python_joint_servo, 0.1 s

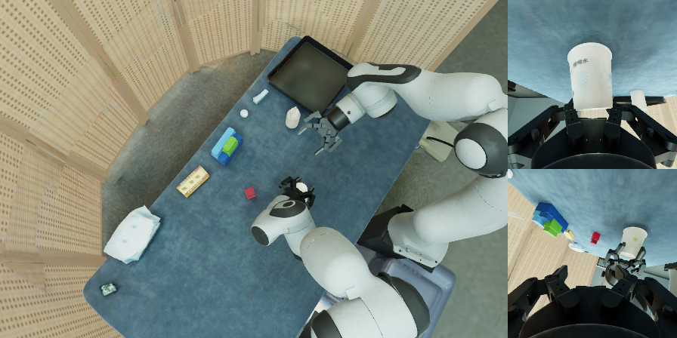R joints -43 12 16 -137 69 108 -32, 482 -267 179, 32 87 -39, -92 20 -33, 85. L joints -31 23 -2 -130 -94 135 -81, 412 -162 85, -8 -81 -59, 100 -8 -1, 46. Camera 398 184 1262, 16 -24 -96, -82 -57 0
right.servo_j([-0.759, 0.207, 0.285, -2.396, 1.213, 1.887, -0.564])
right.gripper.move(0.085)
left.servo_j([-0.534, 0.398, -0.037, -2.263, -1.647, 2.351, -1.410])
left.gripper.move(0.046)

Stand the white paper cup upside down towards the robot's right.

left.servo_j([-0.531, 0.464, -0.040, -2.206, -1.687, 2.348, -1.364])
